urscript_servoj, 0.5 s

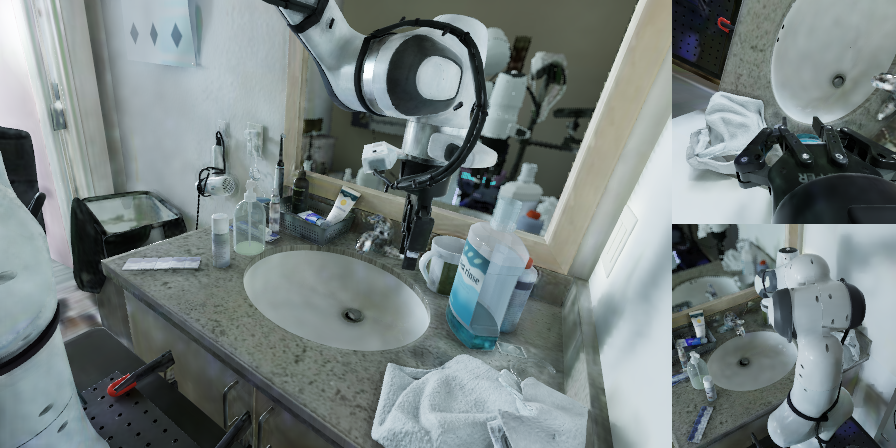R joints -8 -1 -19 -128 -2 125 37, 458 -238 153, -4 0 -100, 90 43 -3, 49. Camera -35 -369 403, 80 45 -39, 53 -84 11
servoj([-0.1339, -0.0150, -0.3371, -2.2259, -0.0298, 2.1840, 0.6538])
rq_move(111)

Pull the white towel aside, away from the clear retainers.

servoj([-0.2136, -0.1103, -0.4019, -2.3662, -0.0848, 2.2610, 0.7045])
rq_move(109)
